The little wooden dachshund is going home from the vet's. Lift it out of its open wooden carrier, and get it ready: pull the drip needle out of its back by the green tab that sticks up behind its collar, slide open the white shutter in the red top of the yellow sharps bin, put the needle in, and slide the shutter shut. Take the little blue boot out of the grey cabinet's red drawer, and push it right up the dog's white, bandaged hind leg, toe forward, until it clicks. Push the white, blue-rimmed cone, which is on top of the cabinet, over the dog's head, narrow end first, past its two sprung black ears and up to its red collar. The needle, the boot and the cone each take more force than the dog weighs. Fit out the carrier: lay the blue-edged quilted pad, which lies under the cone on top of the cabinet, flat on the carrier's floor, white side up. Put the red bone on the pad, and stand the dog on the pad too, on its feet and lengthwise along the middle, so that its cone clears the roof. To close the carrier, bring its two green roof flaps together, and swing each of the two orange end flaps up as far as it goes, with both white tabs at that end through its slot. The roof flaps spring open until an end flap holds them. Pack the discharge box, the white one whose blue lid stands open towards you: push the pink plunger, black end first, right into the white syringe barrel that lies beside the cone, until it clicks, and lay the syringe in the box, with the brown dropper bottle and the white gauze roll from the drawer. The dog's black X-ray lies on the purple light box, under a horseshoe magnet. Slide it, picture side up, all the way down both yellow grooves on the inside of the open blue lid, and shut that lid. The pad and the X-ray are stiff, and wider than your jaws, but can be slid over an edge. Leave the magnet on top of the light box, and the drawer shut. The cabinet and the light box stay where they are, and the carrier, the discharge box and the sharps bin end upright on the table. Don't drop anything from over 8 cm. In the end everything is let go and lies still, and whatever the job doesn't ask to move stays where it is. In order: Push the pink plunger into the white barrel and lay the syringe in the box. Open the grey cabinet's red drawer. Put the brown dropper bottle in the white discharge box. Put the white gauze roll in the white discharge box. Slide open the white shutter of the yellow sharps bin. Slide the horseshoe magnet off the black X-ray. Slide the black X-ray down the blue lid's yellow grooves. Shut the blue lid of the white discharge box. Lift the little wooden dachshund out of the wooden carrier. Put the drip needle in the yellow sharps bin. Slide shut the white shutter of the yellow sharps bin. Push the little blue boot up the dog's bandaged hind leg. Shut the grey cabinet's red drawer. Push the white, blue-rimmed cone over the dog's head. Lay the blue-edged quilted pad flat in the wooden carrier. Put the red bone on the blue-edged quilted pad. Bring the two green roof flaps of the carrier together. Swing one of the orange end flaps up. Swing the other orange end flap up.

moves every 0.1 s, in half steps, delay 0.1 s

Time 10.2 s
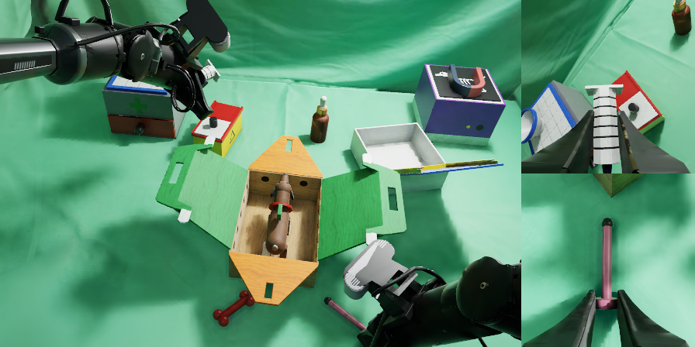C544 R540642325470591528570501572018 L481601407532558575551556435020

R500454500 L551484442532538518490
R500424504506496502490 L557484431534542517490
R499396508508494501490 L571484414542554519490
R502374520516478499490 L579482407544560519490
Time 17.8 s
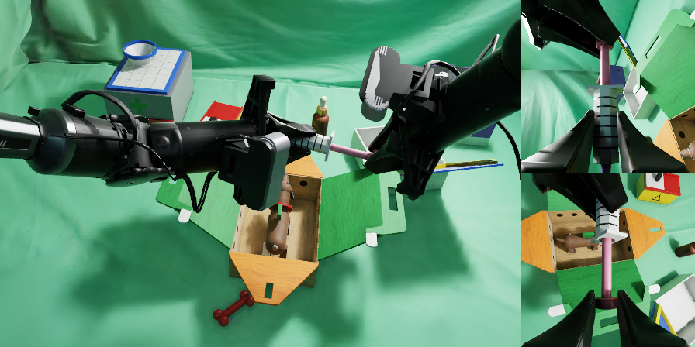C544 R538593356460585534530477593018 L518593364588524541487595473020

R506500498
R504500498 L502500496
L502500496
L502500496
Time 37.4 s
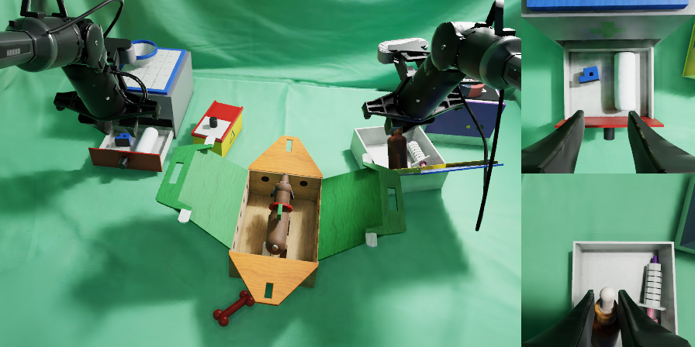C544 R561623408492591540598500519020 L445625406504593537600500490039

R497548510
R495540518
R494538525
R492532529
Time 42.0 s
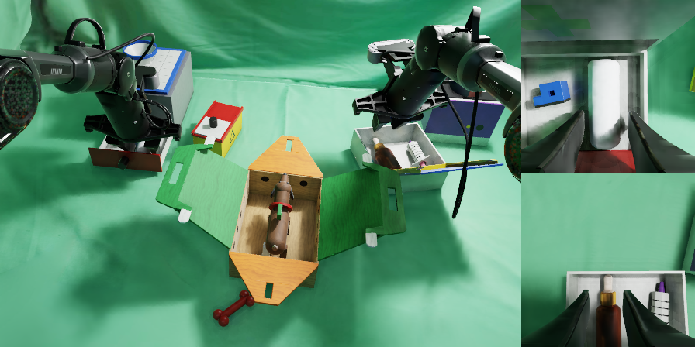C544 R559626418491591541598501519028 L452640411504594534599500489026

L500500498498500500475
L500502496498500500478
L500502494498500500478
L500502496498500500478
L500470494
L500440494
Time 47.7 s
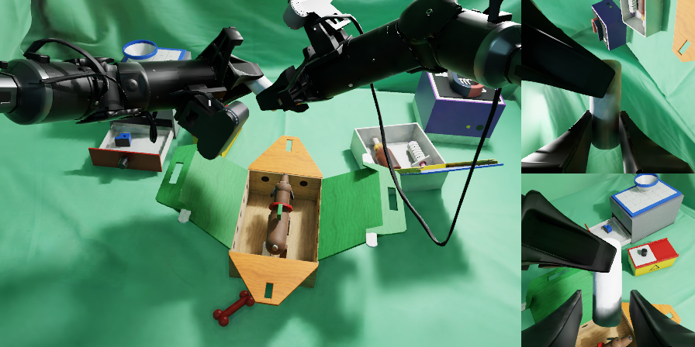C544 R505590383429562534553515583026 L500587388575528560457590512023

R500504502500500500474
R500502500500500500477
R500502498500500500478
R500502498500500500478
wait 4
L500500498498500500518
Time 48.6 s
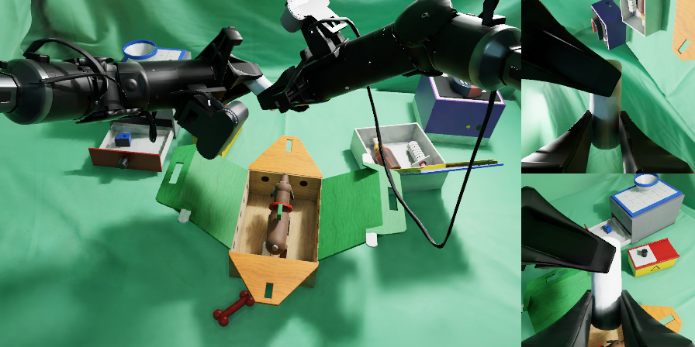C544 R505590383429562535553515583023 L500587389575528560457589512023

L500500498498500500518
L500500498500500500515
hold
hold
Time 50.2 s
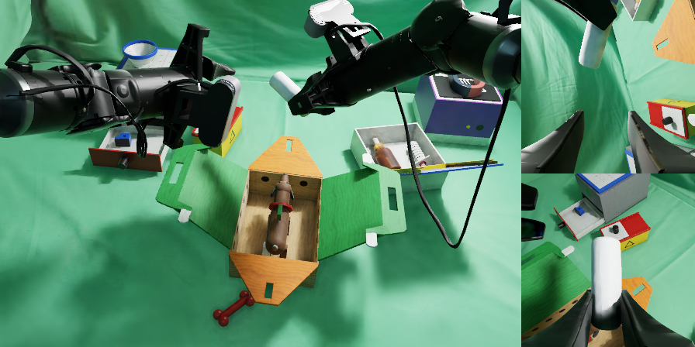C544 R522598390445573540570515570023 L490592391555539574481592465039

R636584545468542473490 L482542546451442470500
R636578545470542472490 L483542543451442470500
R636576545470544472490 L483544543451442470500
R638576545470544472490 L483544541453442470500
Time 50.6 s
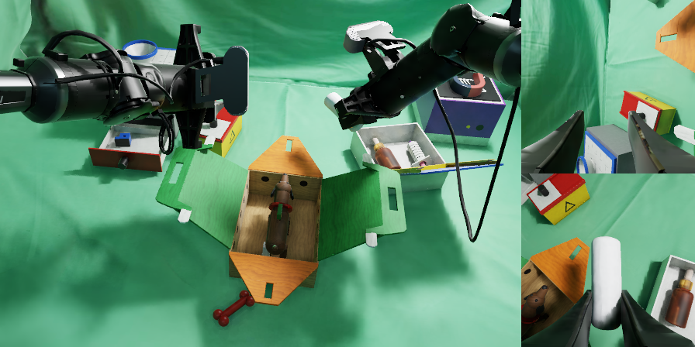C544 R543610397466586538586512549023 L488598398539551577509581442039

R636574543470544472490 L483544539453442470496
R636572541470542472490 L483542537453442470500
R615560531474536476490 L485542535455442468500
R594550522478530480490 L485542533455442468500
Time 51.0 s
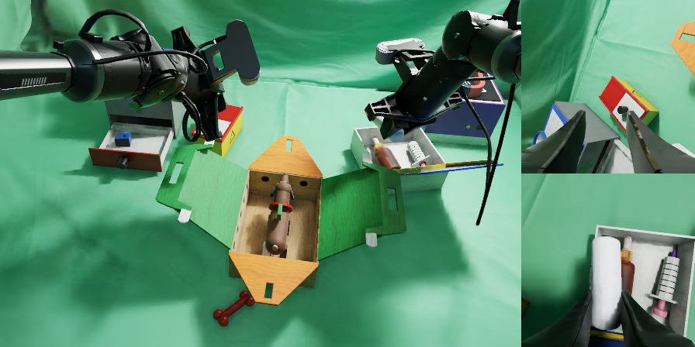C544 R563621405487595530596505527023 L486603405525563573541561433036

R559530509487518487490 L484542531455442468500
R532516501491510493490 L484542531455442468500
R516506499496504496490 L483542534455442468500
R510504499 L479542534457442465500
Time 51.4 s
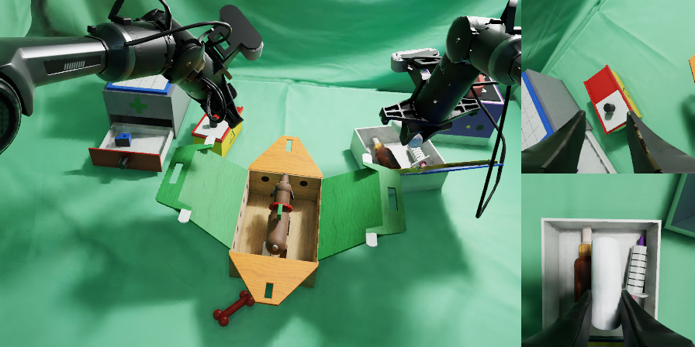C544 R569624406493596526598502521023 L486609410517575564570537438036

R510504499 L479540532457442465500
R510506497 L480540530457442465500
R510506497 L484536525461450469500
R508504497 L486532521466458473500
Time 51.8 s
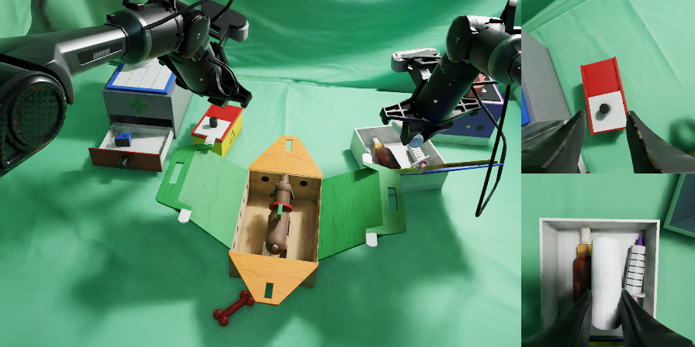C544 R569625406494597525598501520023 L484614416514585551590511458036

R504502500 L489522511478474482500
L490512503487486491500
L494508498494494496500
L494504498496496498500
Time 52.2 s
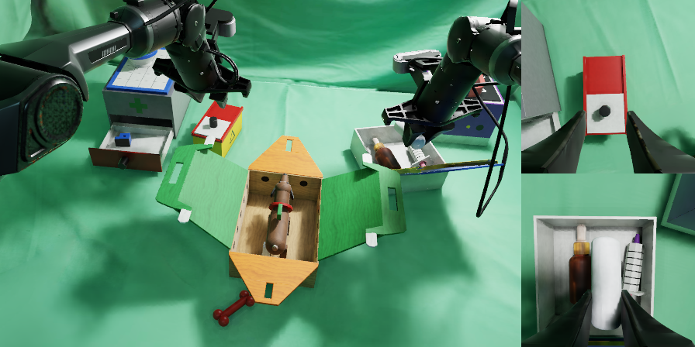C544 R570625406494597525598501520023 L483616418515588546594501467036

L492504501
L492504501
L492504501
L496504498
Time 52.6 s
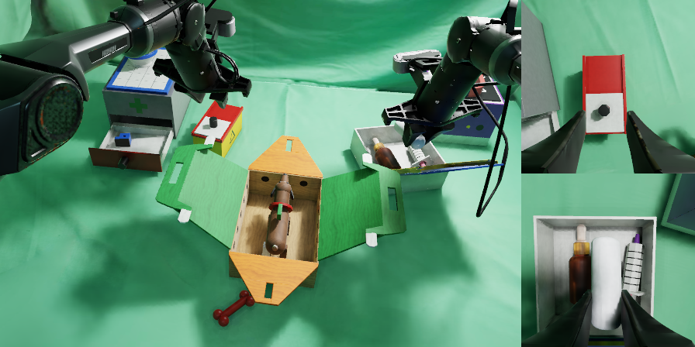C544 R570625406494597525598501520023 L483616417515588545595500467036

hold
hold
hold
hold
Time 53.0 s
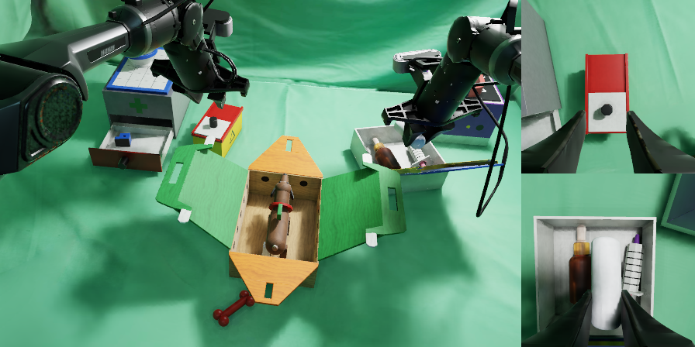C544 R570625406494597525598501520023 L482617418515588545595500468036

hold
R508522495510500503490 L502522504
R513542493518500505490 L503544508
R512556499518502505490 L505558512
R507554507514502503490 L505560514
R501542510510500501490 L505548514
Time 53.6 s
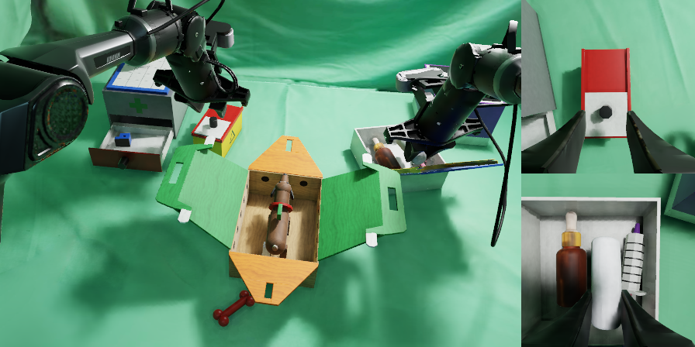C544 R572634404494595530598501519023 L483624418515589543595500468036

R498536506506500502490 L503536514
R498526504 L503520512
R498516502 L501508508
R500516500502500502514 L500502506
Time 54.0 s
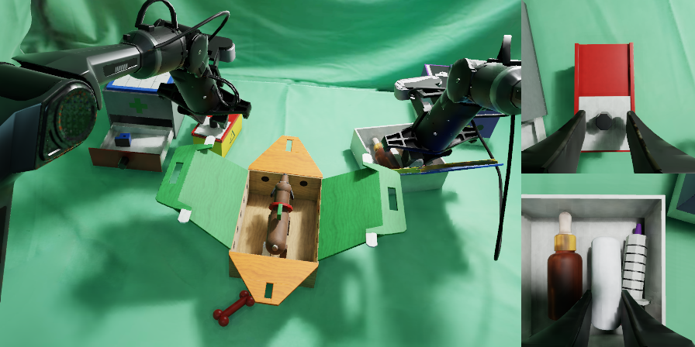C544 R572636405493594533598500519023 L483629419515589543595499468036

R500516498500500502511 L500500506
R500516498500500502509 L500500506
R504516496 L498500504
R504514496
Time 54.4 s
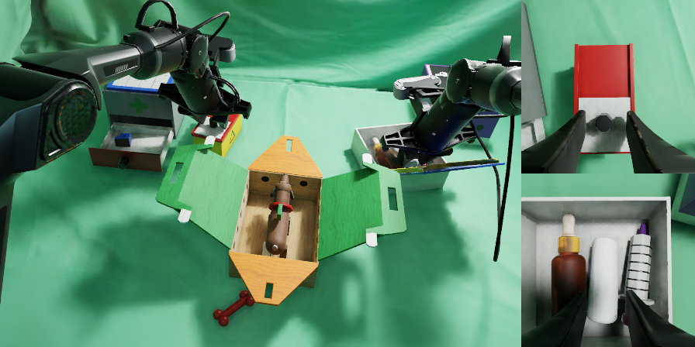C544 R571636406492594534598501519033 L483629420515589544595499468036

R504514496
R504514496
R504512496
R504512496
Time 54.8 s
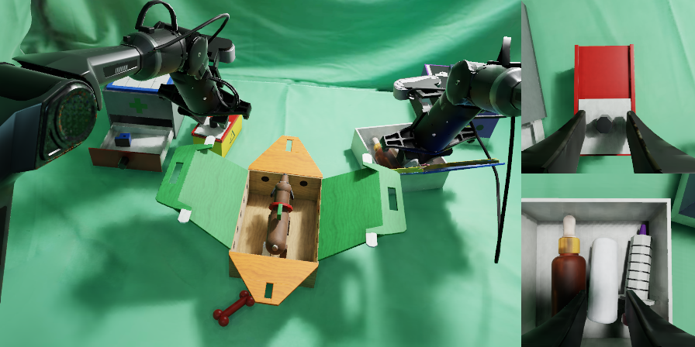C544 R571636406492593535598501520033 L483629420515588544595499468036

R504512496
R504512496
R504512496
R504512496
R504510496
R504510496
R504510496
R504510496
R504510496
R504510496
R504510496
R504510496
R504510496 L500498500500500500464
R504510496 L500498500500500500464
R504510496 L500500500500500500479
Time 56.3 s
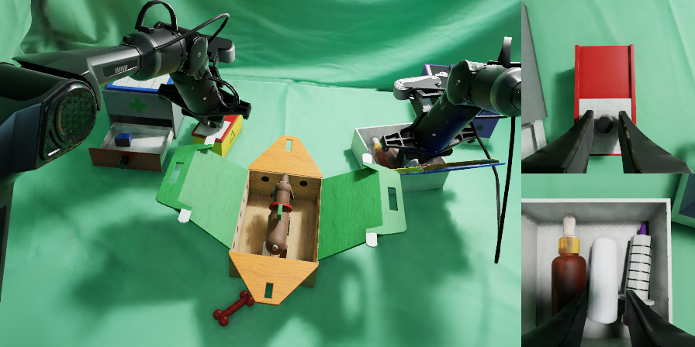C544 R571636406492593535598501519033 L483629420515588544595499468013

R504510496 L502500500500500500488
R504510496 L502500500500500500488
R504510496 L502500500500500500488
R504480496 L505498518
R504448494 L511496535
R512416501502504500500 L516496549
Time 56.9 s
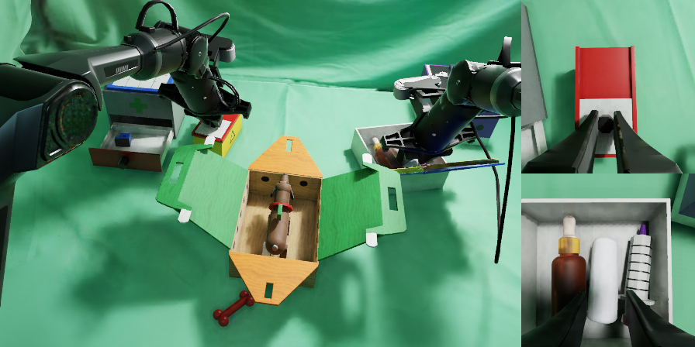C544 R571636405492594534598501519033 L484629422515588544595500469013

R519384514508506499500 L516496551
R542364551528516500515 L516496549
R562358577544526498515 L516496545
R578364590554532500519 L510496529
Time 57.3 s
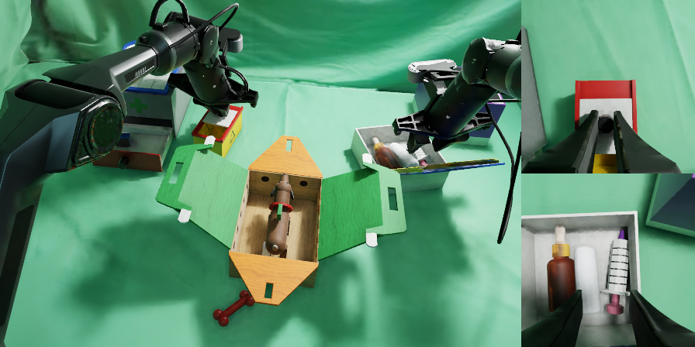C544 R578626409495592538599501512047 L487629430514588545595500469013

R584366598558534499512 L507498513
R580362600560532499517 L504498504
R578364596558532497512
R561384579548526498511
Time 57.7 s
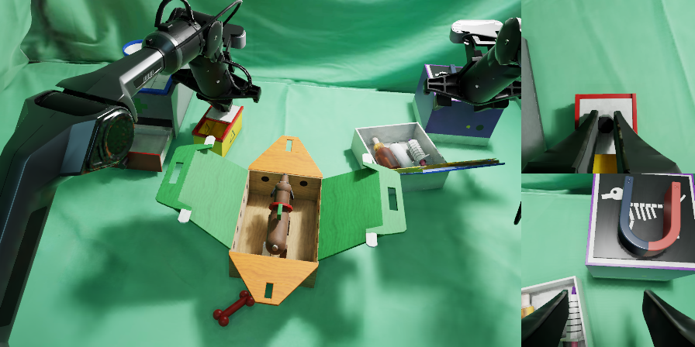C544 R593613424505579561600499492070 L487629432514588545595501469013

R545398563540522499506
R521420540528512500500 L502498500500500498518
R504432524520504498500 L500498500500500500518
R495440512516500499500 L500498500500500500514
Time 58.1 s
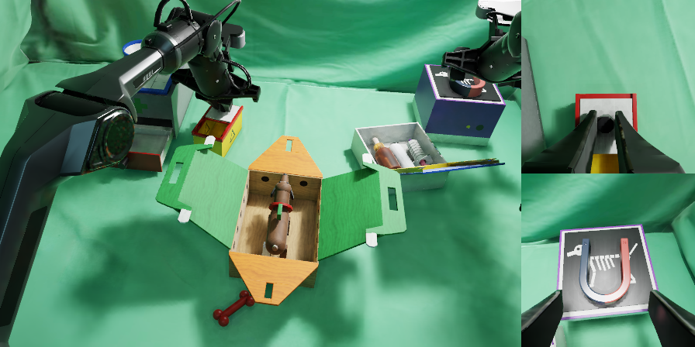C544 R600608431512572568598501482075 L487629432514588545595500469029

R491442509514498497500
R491444509514498497500
R491444507514498499500 L502502496
R491448507512498499500 L500502496
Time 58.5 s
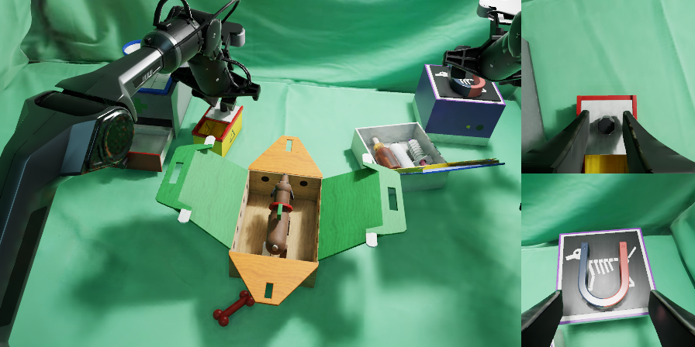C544 R600606431512571570598501482075 L487629432515588545595500469030

R490456505510498499500 L500502496
R492472503 L500502498
R494490500 L502502498
R496502500
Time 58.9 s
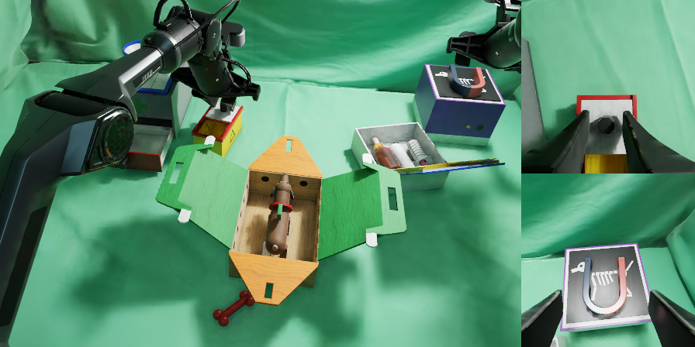C544 R600600432513567573598501482075 L487629432514588545595500469030

R496504500
R496504500
R496504500
R498504500
hold
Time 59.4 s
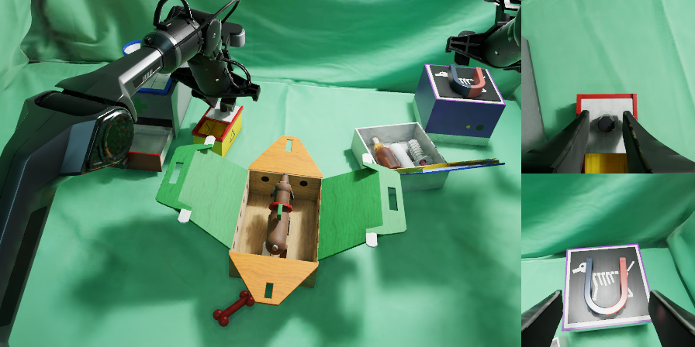C544 R600600432512567573598501482075 L487629432514588545595500469030

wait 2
R503522512 L502470496
R504542524 L502440494
R505554532 L497406482
R507560534 L492386471
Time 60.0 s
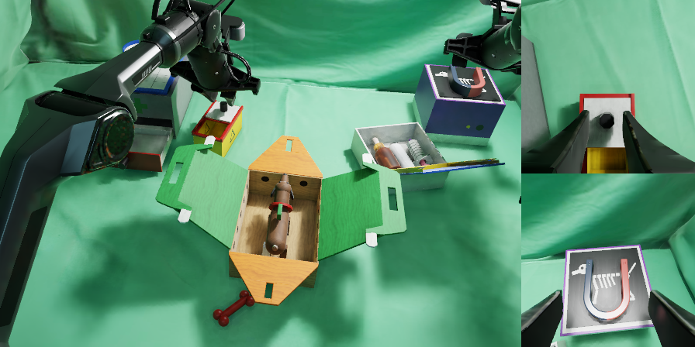C544 R600605435512567573598501482075 L487622432514588544595500469030

R507554532 L489394467
R508546529 L489408469
R506536526 L494446480
R508530521 L499478488
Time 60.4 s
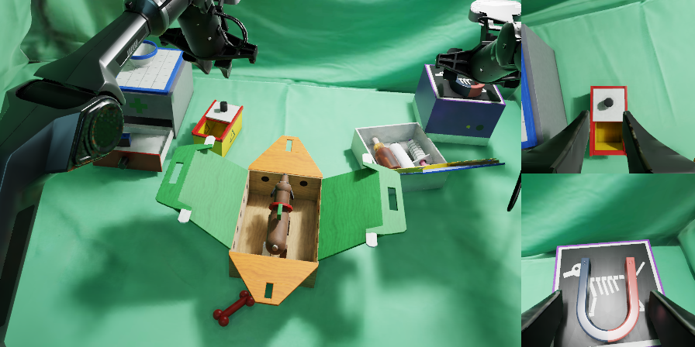C544 R601613439512568573598501483075 L485605428515587547595500470030

R507520513 L502500494494502502500
R505510508 L502508496492502503500
R504504504 L504502498
R506500502
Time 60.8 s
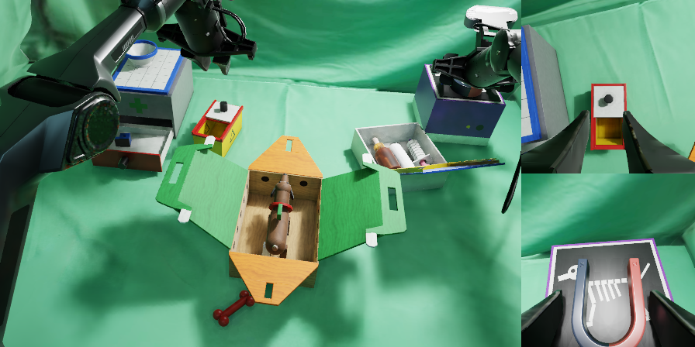C544 R601615441512568573598501483075 L485606427515588546595500469030

R504502502 L502496500
R504502502 L502496500
R504502500 L500496502
R504504498 L502496502
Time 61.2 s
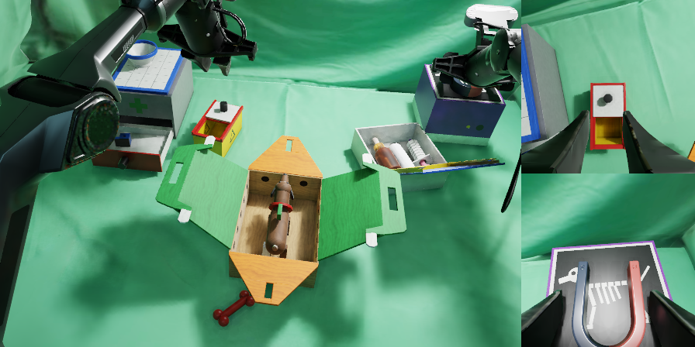C544 R601615441512567573598501483075 L485606427515588546595500469030

R502504498
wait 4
R500502500500500500460 L500500500500500500500
R500502500500500500460
R500500500500500500460
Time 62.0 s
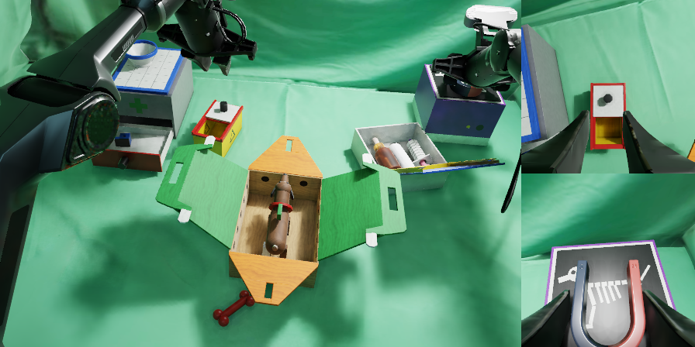C544 R601615441512567573599501483059 L485606427515588546595500469030

R500502500500500500460
R500500500500500500460
R500500500500500500460
R490484501
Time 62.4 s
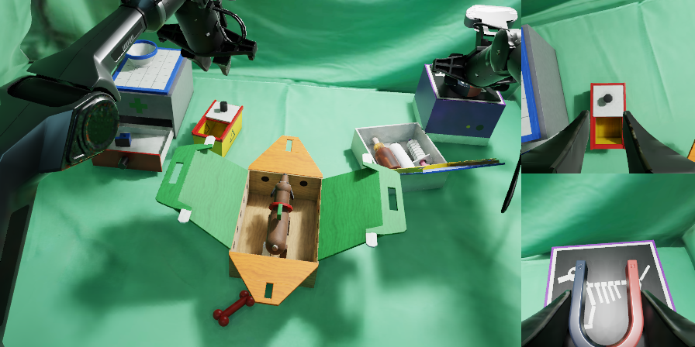C544 R601615441512567573599501483059 L485606427515588546595500469030

R480470502500498500490
R454472506500494500490
R427474510502492502490
R407476516504488502490
R399476518504488502490
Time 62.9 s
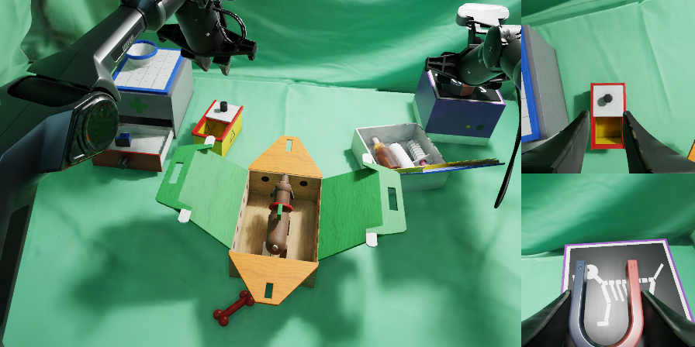C544 R593615442509569572599502486059 L485606427515588546595500469030

R411478515504488502490
R425478512504492502490
R454478508504494500490
R478478506
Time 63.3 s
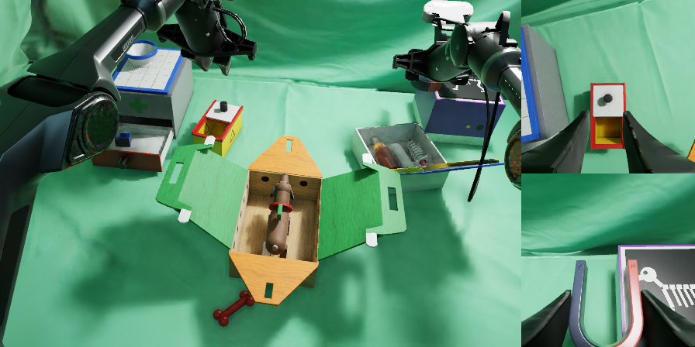C544 R580615444504569573600503492059 L485606427515588546595500469030

R494478504
R498474504
R500474502
R500472502
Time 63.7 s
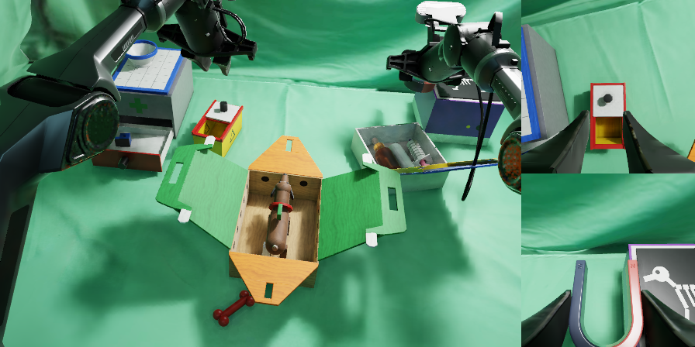C544 R579616444503569572600503493059 L485606427515588546595500469030

R500474504
R500476504
R500480504
R500488502
R500490500
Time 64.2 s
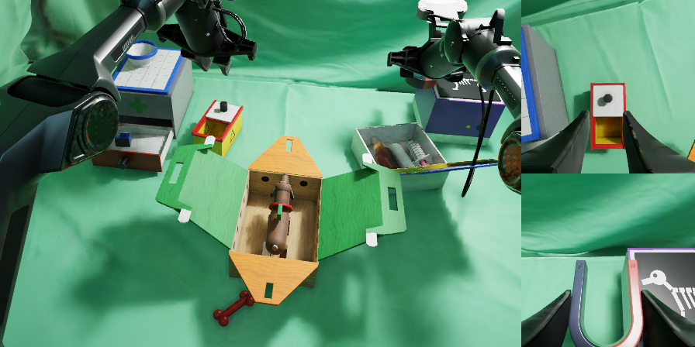C544 R580614444504569573600502492059 L485606427515588546595500469030

R498492500
R500492500
R498496500
hold
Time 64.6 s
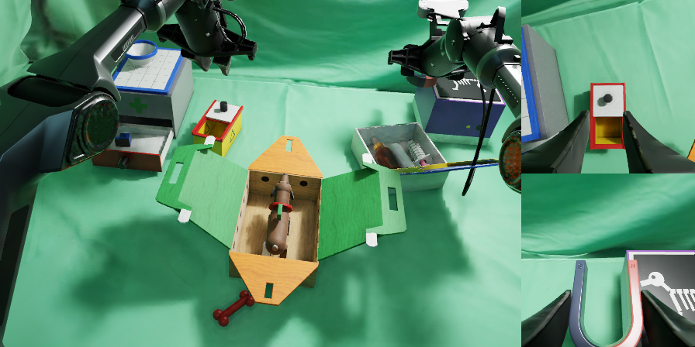C544 R580613444504568573600502492059 L485606427515588546595500469030

hold
hold
hold
hold
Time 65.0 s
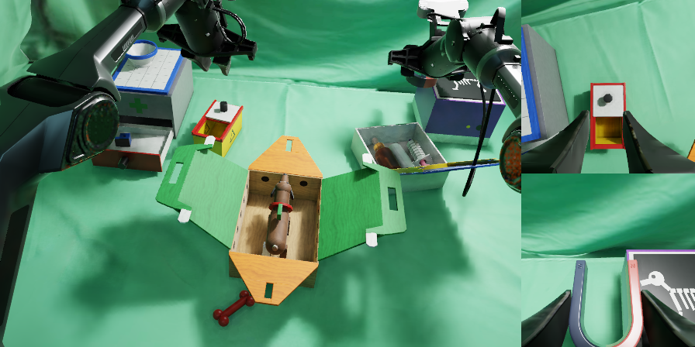C544 R580613444504568573600502492059 L485606427515588546595500469030

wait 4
R500508502
R500518502498500498490
R500522500
R500526500
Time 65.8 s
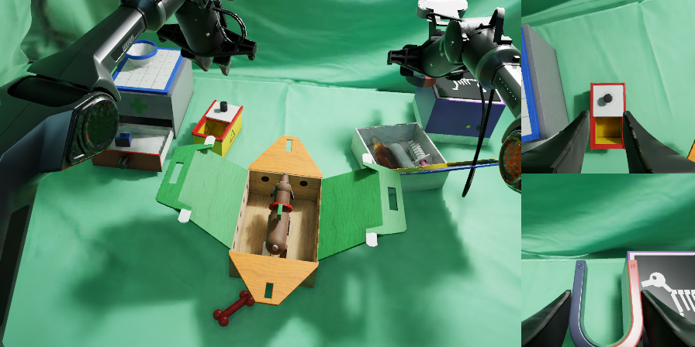C544 R579613445504568574600502493059 L485606427515588546595500469030

R500526500
R500518500
R514512501
R526512500
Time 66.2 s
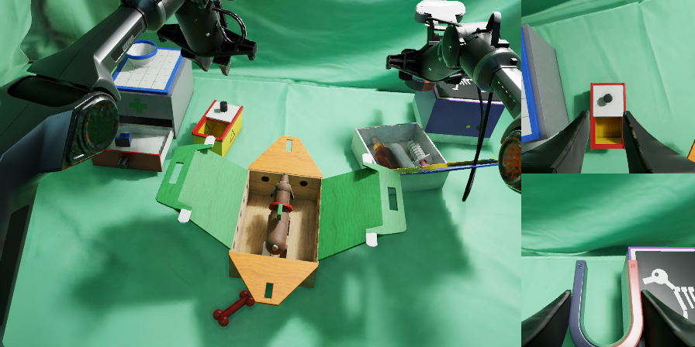C544 R579615445504568573600502493059 L485606427515588546595500469030

R536512497
R544510496
R550506496
R554506496
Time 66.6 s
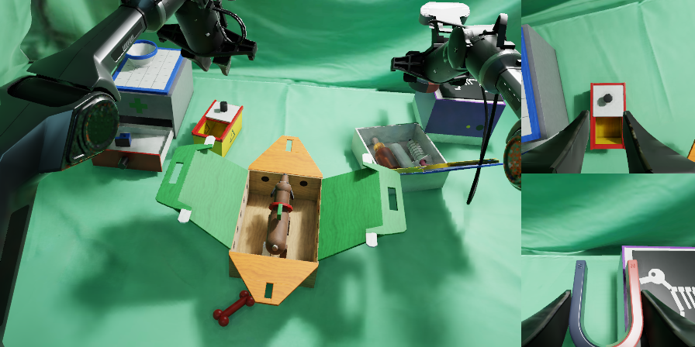C544 R583616444504568573600501494059 L485606427515588546595500469030

R552506496
R548506496
R542506497498502498490
R536506495
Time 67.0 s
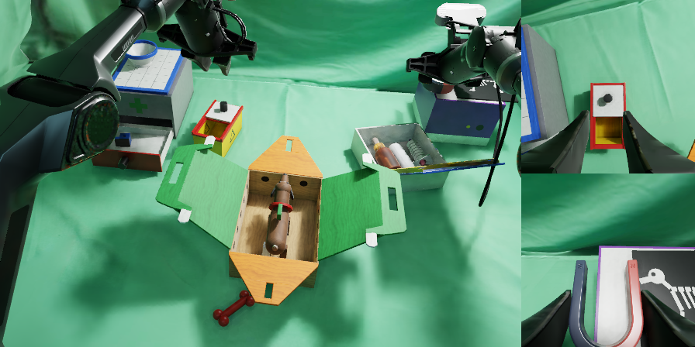C544 R590616444504568573600501493059 L485606427515588546595500469030

R524506496
R516506497
R512506499
R512504499
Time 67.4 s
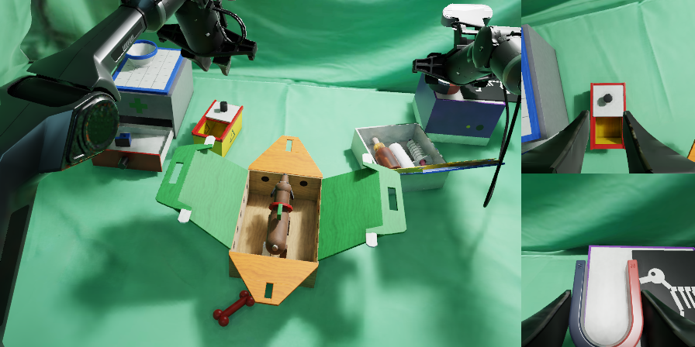C544 R591616444505568573600500493059 L485606427515588546595500469030

R512506499
R512506499
R510504499
R506504500
R502504498
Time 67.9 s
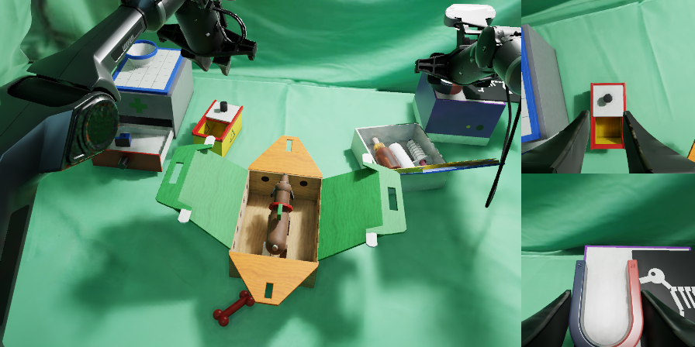C544 R593616444505568573600500493059 L485606427515588546595500469030

R500504498
R498504500
R498504500
hold
hold
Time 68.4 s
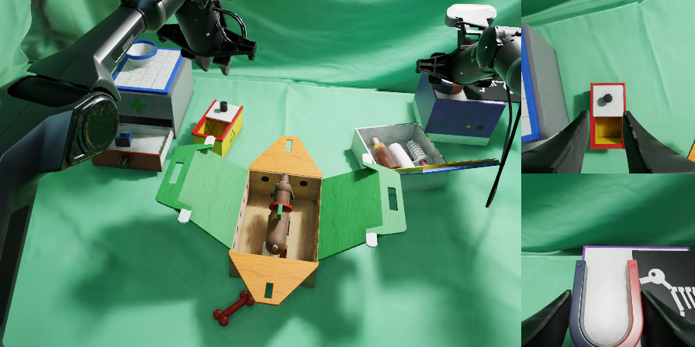C544 R593616444505568573600500493059 L485606427515588546595500469030

hold
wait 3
R500502498500500498516
R500502498500500498516
R500502498500500500514
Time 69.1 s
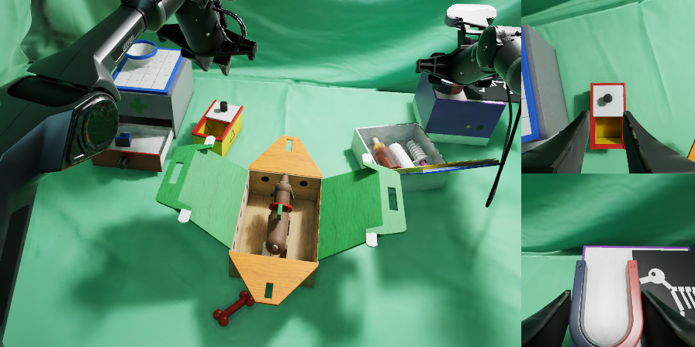C544 R593615444505568573600500493072 L485606427515588546595500469030

R498506498
R498512498
R498512498
R500510498
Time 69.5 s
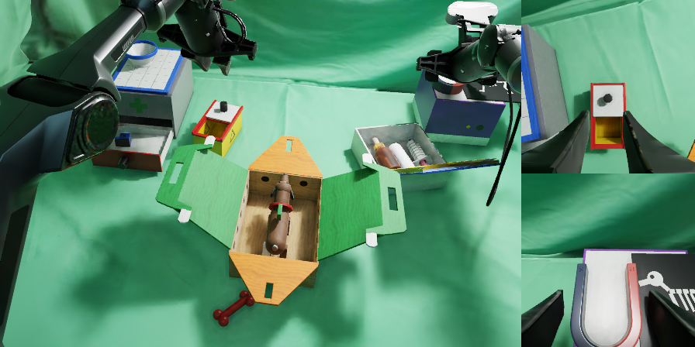C544 R593615444505567574600500493073 L485606427515588546595500469030

R500478496
R500448494498502502500
R502444476503516518495
R507452457509530531495
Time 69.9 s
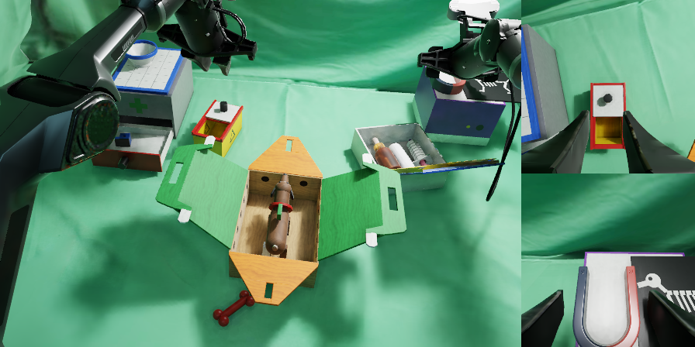C544 R593610443505567574600503491072 L485606427515588546595500469030

R510478445516540545492
R514494445524542550494
R518502448530542554492
R526502450534542553495
